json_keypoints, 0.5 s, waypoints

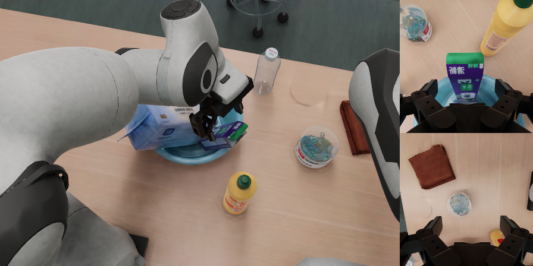R 332 -258 321, -1 0 -100, -100 0 1, 85. L 323 34 194, -17 -31 -93, -86 51 -2, 85. Camera -59 11 1061, 37 8 -92, 21 -98 0
{"right": {"points": [333.2, -258.9, 440.6, 384.7, -258.3, 320.2, 279.8, -258.4, 321.0]}, "left": {"points": [343.0, 71.8, 305.9, 278.0, 61.2, 192.7, 368.0, 7.2, 194.7]}}

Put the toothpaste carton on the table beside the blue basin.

{"left": {"points": [340.7, 59.8, 272.1, 274.7, 50.8, 159.3, 364.2, -3.9, 160.1]}}
